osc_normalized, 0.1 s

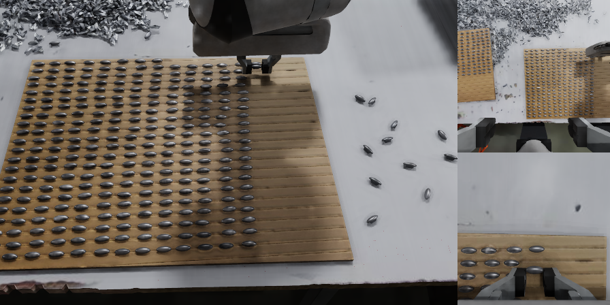R 483 -88 26, -2 0 -100, 4 -100 0, 18. L 329 234 317, 1 0 -100, -1 -100 0, 78. Camera -4 -14 499, 56 -4 -83, -3 -100 3

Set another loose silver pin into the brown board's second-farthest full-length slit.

[0.002, -0.002, -0.003, 0.003, -0.006, -0.001, 0.61, 0.000, 0.000, 0.000, 0.000, 0.000, 0.000, -1.00]
